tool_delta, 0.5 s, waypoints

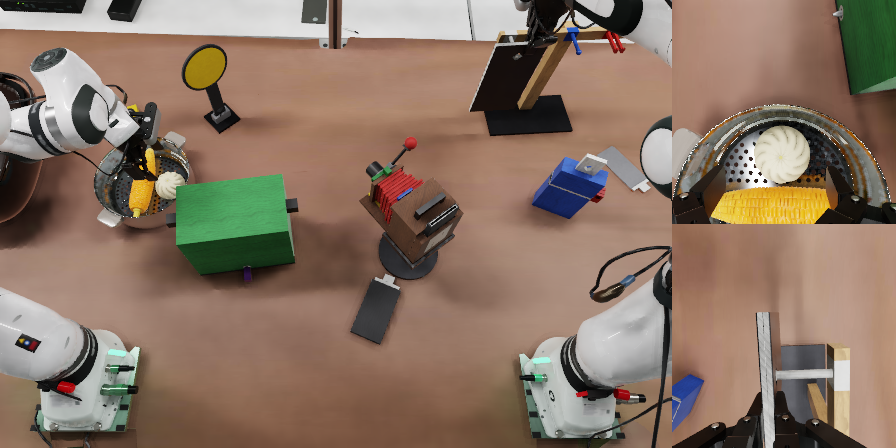R 443 782 800, 0 100 0, -6 0 100, 11. L -432 974 607, 21 98 0, 0 0 -100, 84. Camera 1105, 1 91 42, 100 -1 0

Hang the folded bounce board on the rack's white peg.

R501525501500500500489 L500500500500500500501
